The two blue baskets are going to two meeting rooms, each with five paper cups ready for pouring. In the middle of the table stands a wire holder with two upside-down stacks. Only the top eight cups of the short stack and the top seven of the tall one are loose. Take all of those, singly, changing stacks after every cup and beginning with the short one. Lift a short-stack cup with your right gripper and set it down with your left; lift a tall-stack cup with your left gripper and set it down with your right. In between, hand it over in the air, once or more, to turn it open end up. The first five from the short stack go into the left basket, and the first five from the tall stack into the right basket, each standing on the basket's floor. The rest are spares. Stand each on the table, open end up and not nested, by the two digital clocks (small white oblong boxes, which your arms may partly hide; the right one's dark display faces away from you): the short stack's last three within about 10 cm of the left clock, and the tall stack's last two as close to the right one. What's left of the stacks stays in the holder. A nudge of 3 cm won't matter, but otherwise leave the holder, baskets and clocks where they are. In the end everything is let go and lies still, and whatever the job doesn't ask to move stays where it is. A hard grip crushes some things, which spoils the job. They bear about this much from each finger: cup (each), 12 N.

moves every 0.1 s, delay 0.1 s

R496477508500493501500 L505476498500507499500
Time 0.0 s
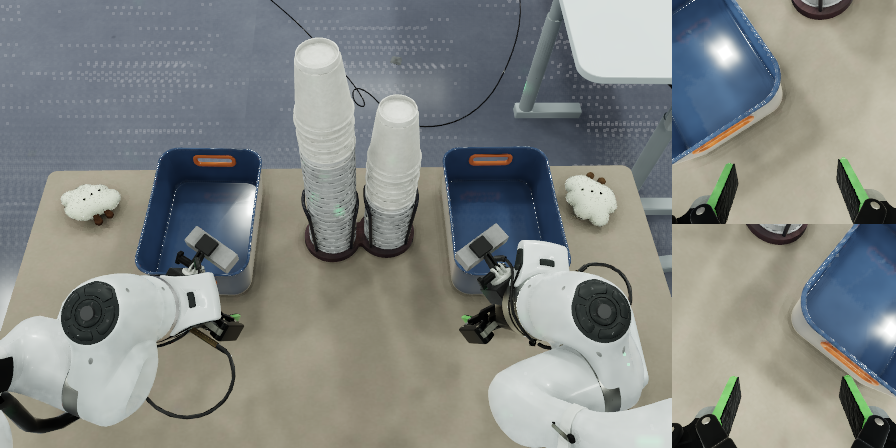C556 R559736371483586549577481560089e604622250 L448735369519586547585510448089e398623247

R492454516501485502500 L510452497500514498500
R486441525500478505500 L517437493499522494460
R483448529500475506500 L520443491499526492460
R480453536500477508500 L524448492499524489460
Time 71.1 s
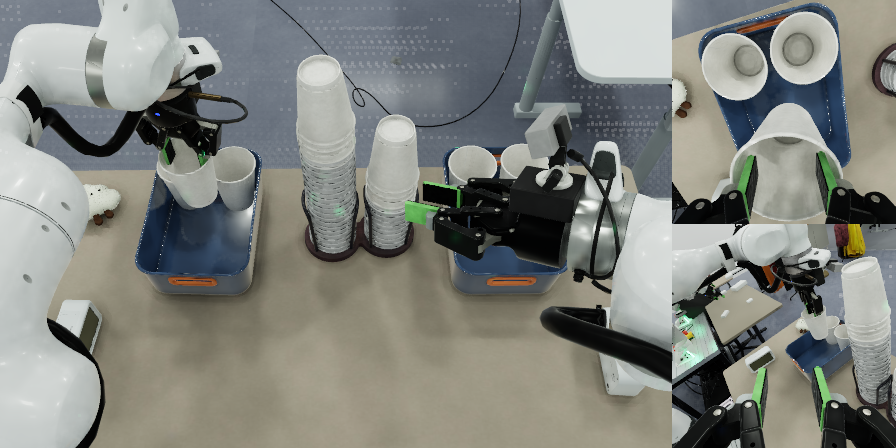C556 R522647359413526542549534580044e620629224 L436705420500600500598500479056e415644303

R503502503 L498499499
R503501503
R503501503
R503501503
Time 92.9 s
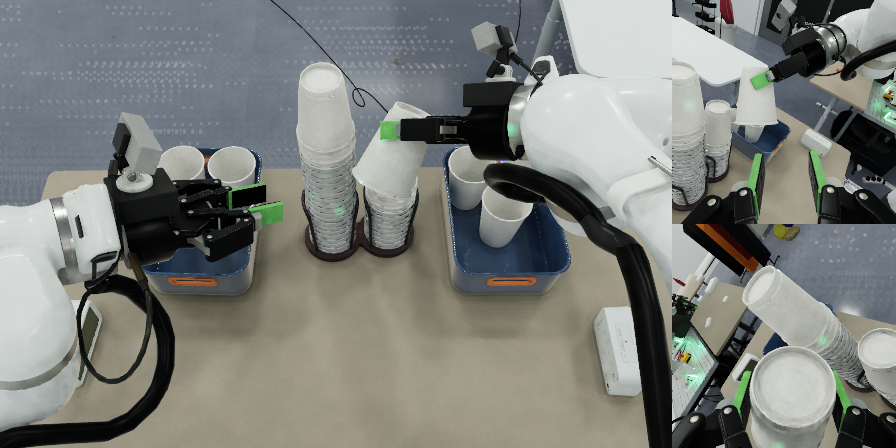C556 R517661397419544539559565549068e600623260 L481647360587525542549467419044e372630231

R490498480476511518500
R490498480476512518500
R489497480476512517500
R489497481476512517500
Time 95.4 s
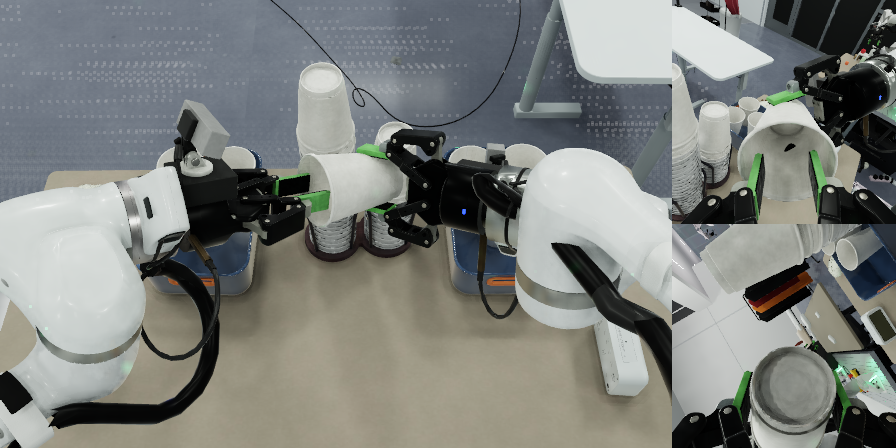C556 R505657376414526543500585448068e605623245 L494652367585530543552468421045e382625241

L503500503501500499511
L508502503
L512504506
L512504507
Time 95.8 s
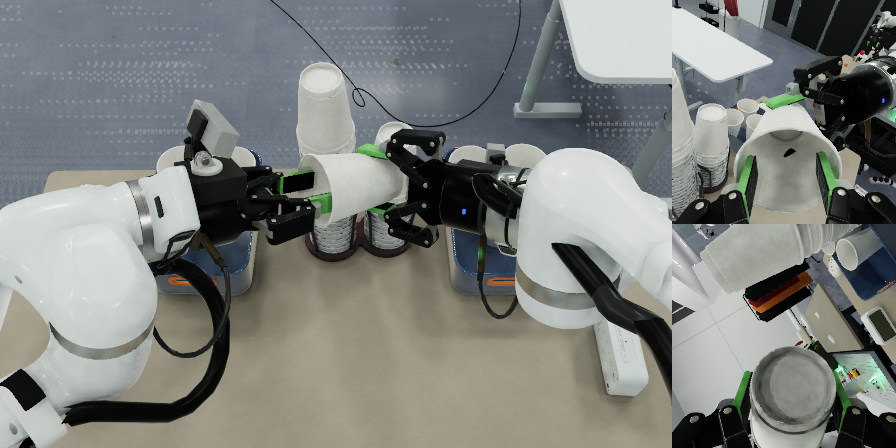C556 R505657376414526543500585448068e605623245 L496652368585530543552468421057e384624243

R498499498 L508502504
R496499497 L504501501
R496499497 L502500499
R496499497 L502500499
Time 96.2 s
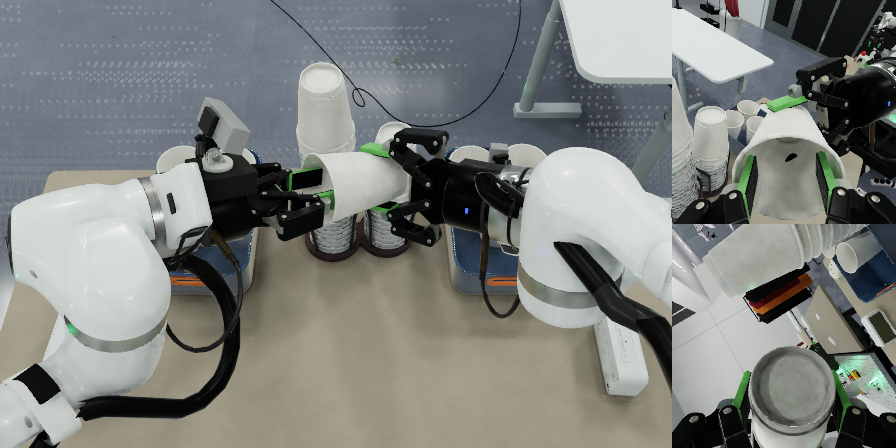C556 R506658377414526544499586448069e605623245 L499653370585529544552468421056e386624245

R497499497 L502500499
R497499498 L502501499
R497499498 L502501499
R498499498 L502501499
R498499498 L502501499
R498500499 L502501499
R498500499 L502501499
R498500499 L502501499
R498500499 L502501499
R498500499 L502501499
R498500499 L502501499
R498500499 L503501499
R499499498500499500521 L501500498
R501499498500499500521 L500500498
R512496493500500500519 L485497492499500501500
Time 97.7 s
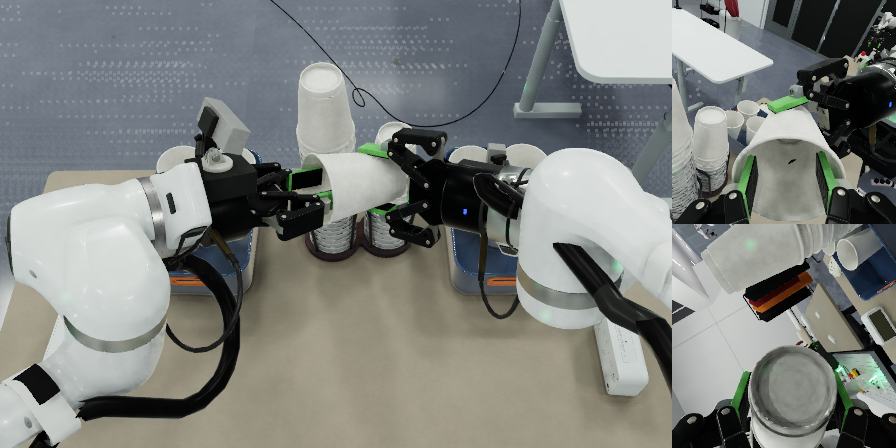C556 R505657375413525543500586448075e606623244 L499653370585529544552468421056e385624244

R528495493500502499509 L469493487
R531494489 L456501490494499507500
R526496490 L456514499489499512500
R519499495500500499500 L456530514484496519500
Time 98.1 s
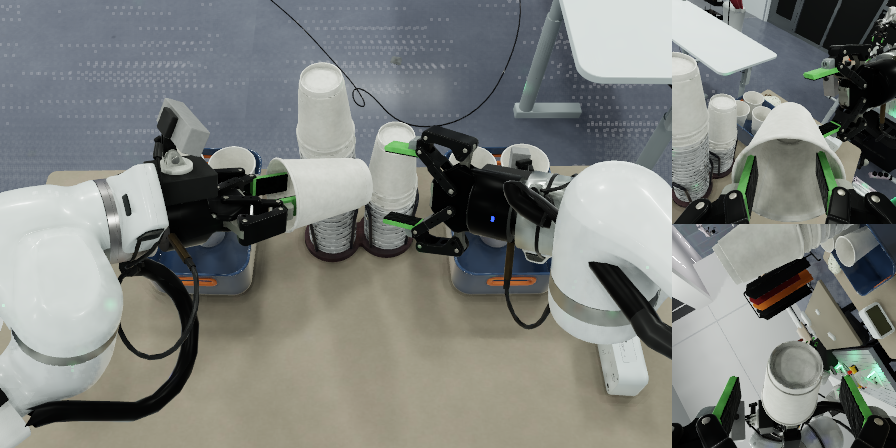C556 R513654371413525543500586449089e609624237 L486653367582537543555467423056e381625238

R516499497502500498500 L455532520483495521500
R513498497510498494500 L455536523483494523500
R511499496517496491500 L457535523483494522500
R509498496522494488460 L457536524484492521500
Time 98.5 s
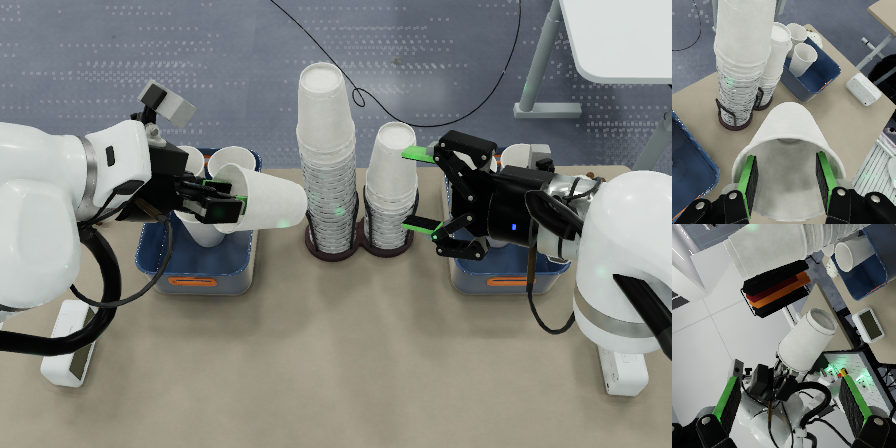C556 R517653368413526543506591458089e611625233 L466668375563569535570468437056e389624239

R509498497526493486460 L457535524485491520500
R508497497527492486460 L457535524485491520500
R508499496527492486468 L458535524485491519500
R508499496527493486479 L458534525486490519500
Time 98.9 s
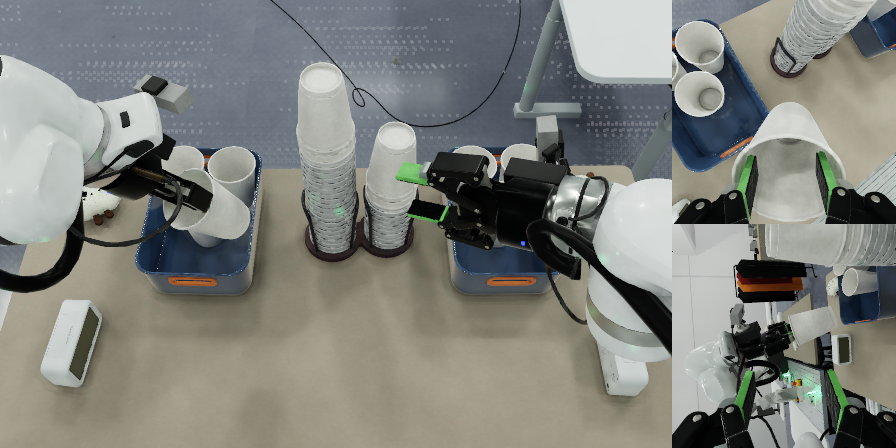C556 R519651365413526542527596498061e613626230 L447684385536591523586478454056e397623253

R507498496527493486489 L458535525486489518500
R507498496527493486500 L459532523487489517500
R507498497526493486500 L461531523488489515500
R508498496527493487500 L472521516491492511500
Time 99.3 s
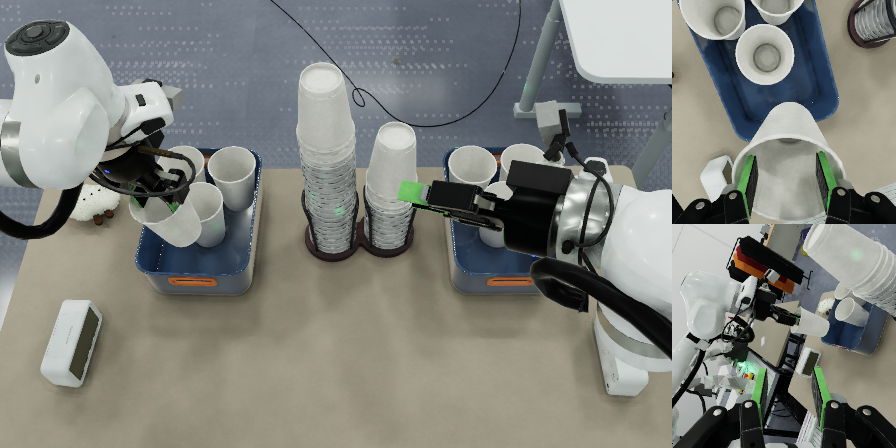C556 R520649363413526542543581540044e615627227 L429700394509599507596494472056e403625271

R508498496527493487500 L482513511494495507500
R508499497526494487500 L493502504498498503500
R507498497525494487500 L497499500
R506498498519496490500 L501498499
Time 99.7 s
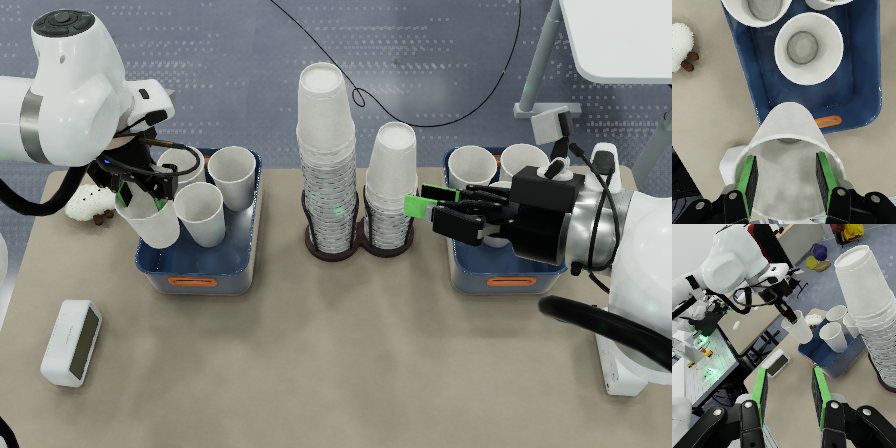C556 R521648360413526542549549572044e617628224 L422705399499600500598501479056e405629281

R506500500512497493500 L501499499
R505502503505499497500
R504502503
R504501504
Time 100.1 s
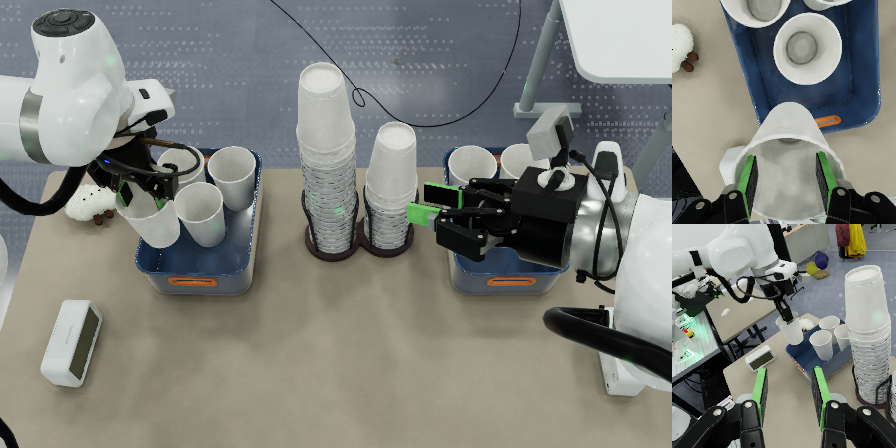C556 R522647358413526542549534581044e618629223 L423705398500600500598500479056e405629281

R503501504
R504501504
R504501504
R503501503
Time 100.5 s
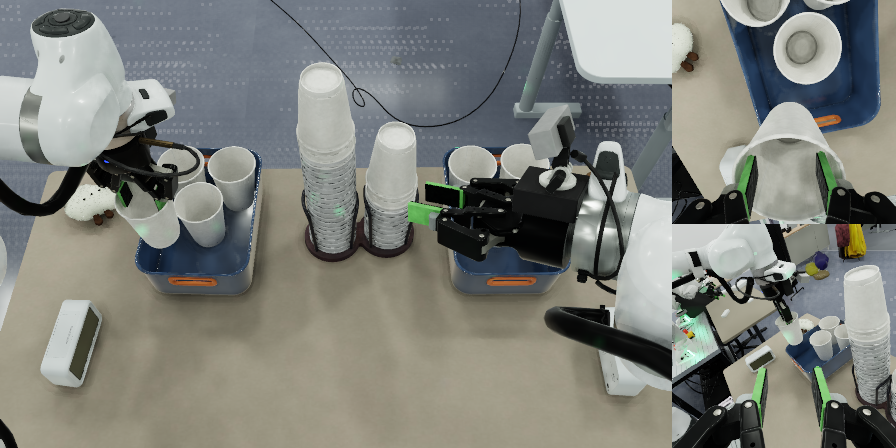C556 R523647359413526542549534580044e618629223 L422705398500600500598500479056e405629281

hold
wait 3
L499516500499500501500
L499531500499500503500
L499550502500500504500
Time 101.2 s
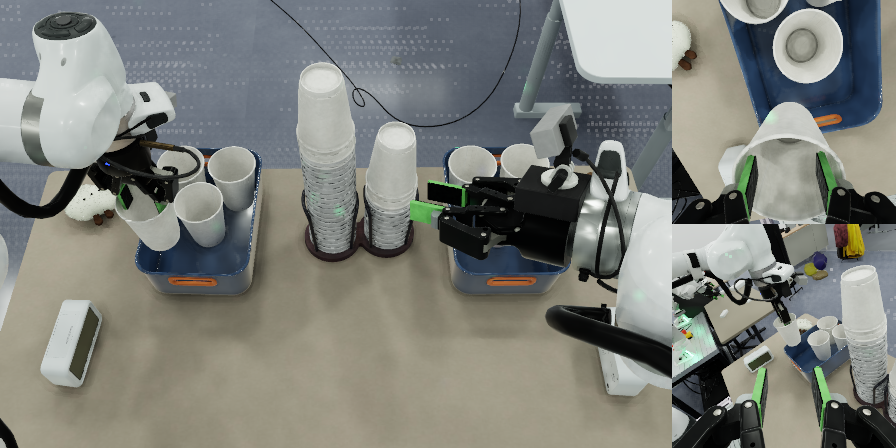C556 R523647359413526542549534580044e618629223 L422708398499600499598501479056e406629281

L500555502
L499551501
L498545502
L500530502
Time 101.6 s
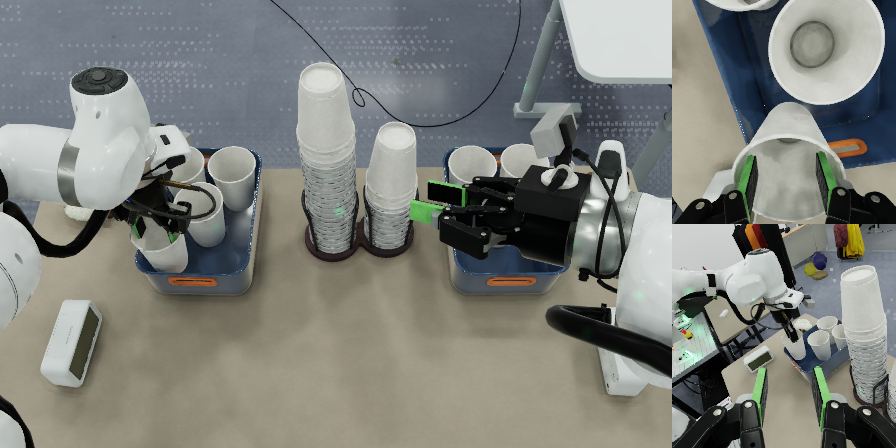C556 R523647360413526543549534580044e618629223 L422730398496600499598504479056e407631285

L501520501
L500509501
L500505501
L500502501500500500487
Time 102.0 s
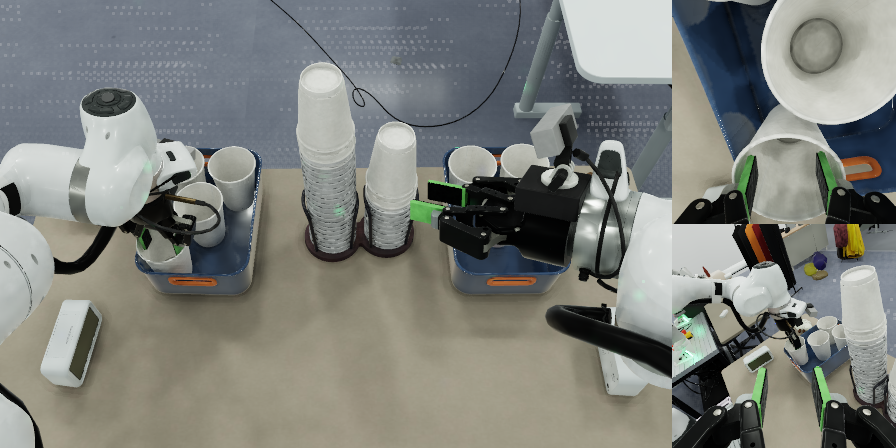C556 R523647360413526543549534580044e618629223 L422737398496600499598504479056e408632287

L501501501500500500487
L501500501500500500489
hold
hold
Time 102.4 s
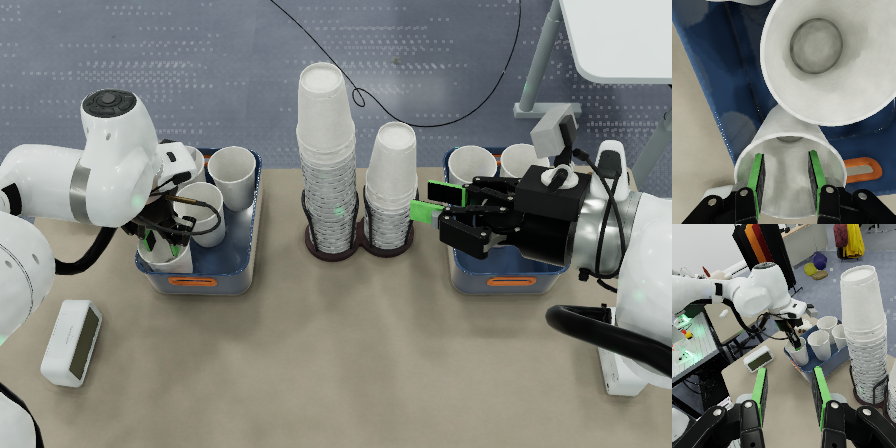C556 R523647360413526543549534580044e618629223 L422738398496600499598504479043e408632287

L500500500
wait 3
L502478500501500500500
L503456501502501499500
L514442501506504496500
L522448502509506494500
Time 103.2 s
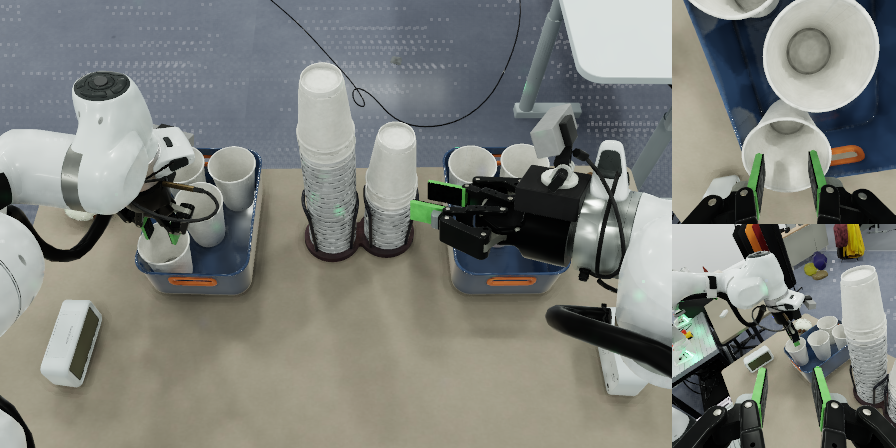C556 R523647360413526542549534580044e618629223 L424726399498600502597503478043e407630283

L535456504514508491540
L540455505517510490540
L542453504518511489540
L541454504517510489534
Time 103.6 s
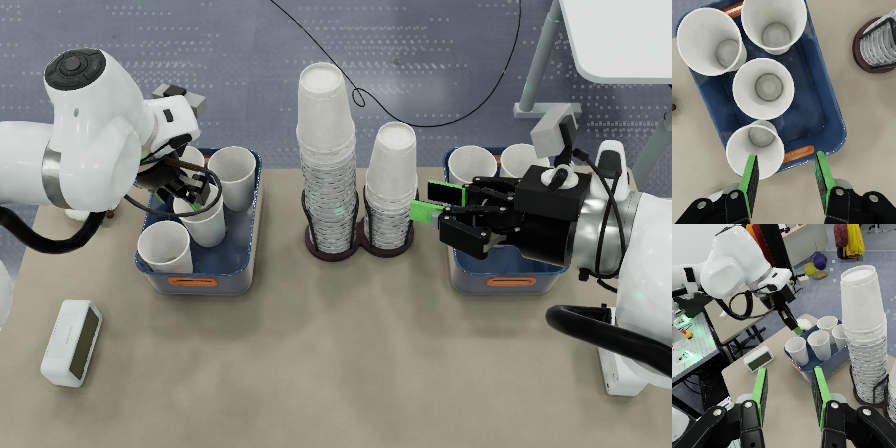C556 R523647360413526542549534580044e618629223 L439704402512597523594497465059e404626272

L541455507517510489525
L541454506518510490517
L542453505518510489507
L542453505518510489500
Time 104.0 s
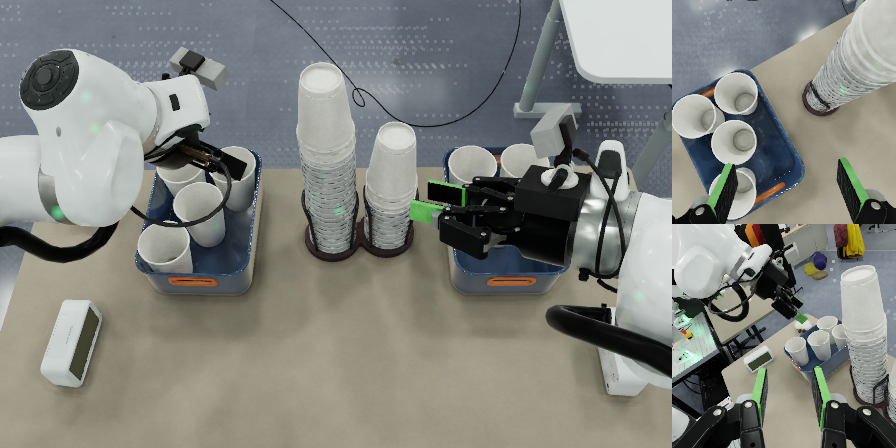C556 R523647360413526542549534580044e618629223 L457684405531585544587494450089e403624263

L541454506517511489500
L541454506517511489500
L541454506517510489500
L539455506517509490500
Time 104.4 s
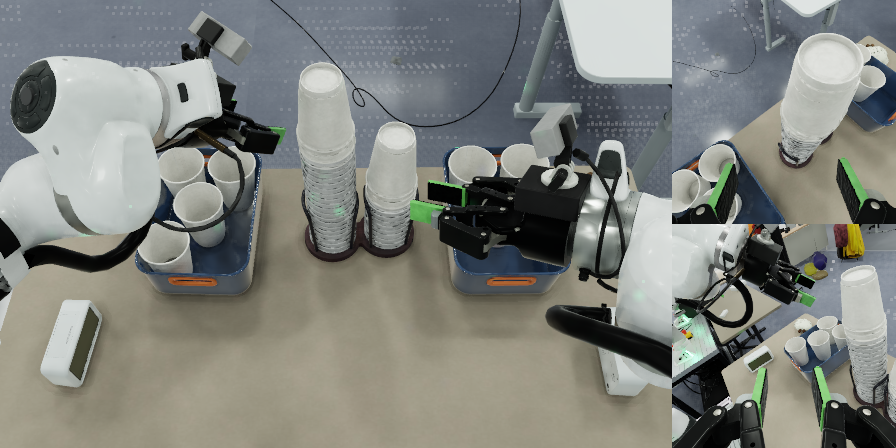C556 R523647360413526542549534580044e618629223 L472666407549568555578495437089e402623261

L529468505512507493500
L519479504508505495500
L505491503504502498500
L502497501
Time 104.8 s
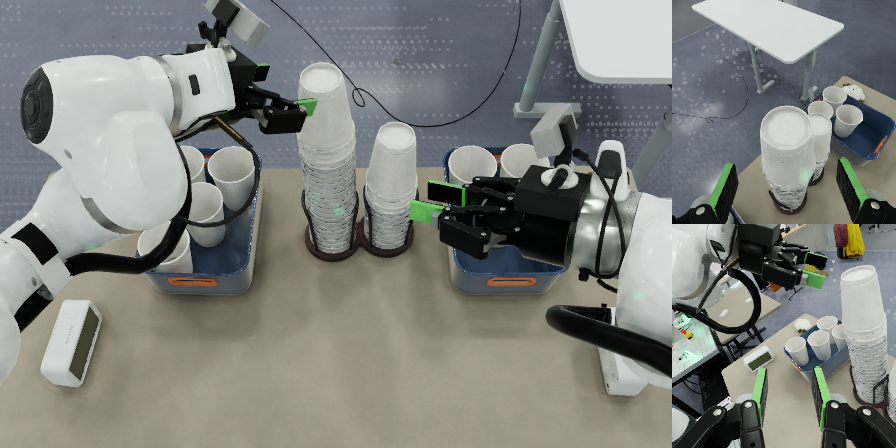C556 R523647360413526542549534580044e618629223 L485651409561551560571499429089e404624262

hold
hold
hold
hold
hold
